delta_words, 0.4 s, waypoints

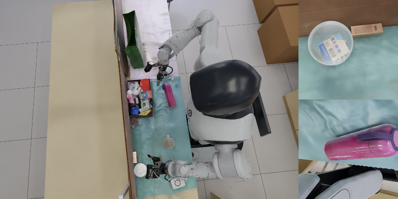R 84 1347 526, -9 87 -48, 34 48 81, 120. L -13 1299 -76, -82 57 4, 4 -1 100, 120. Camera 1489, 0 96 27, 100 0 0

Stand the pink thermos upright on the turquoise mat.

R right 10 down 7 near 2 tipaway 1 tipright 3
